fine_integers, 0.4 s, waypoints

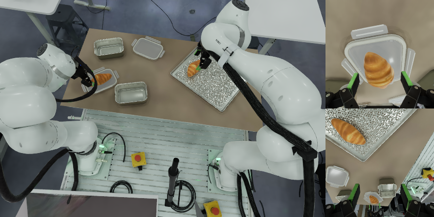R 430 -143 256, -4 27 -96, -99 -14 1, 83. L 389 446 51, 16 -34 -93, 90 43 0, 83. Camera -178 -18 1060, 39 2 -92, 11 -99 2
43041,-14279,25595,-22222,19334,3173,8320,38852,44591,5137,14987,23622,-2927,8320

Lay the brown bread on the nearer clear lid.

43023,-14213,25690,-22233,19337,3168,8320,38370,45344,11737,15295,24152,-2558,8316
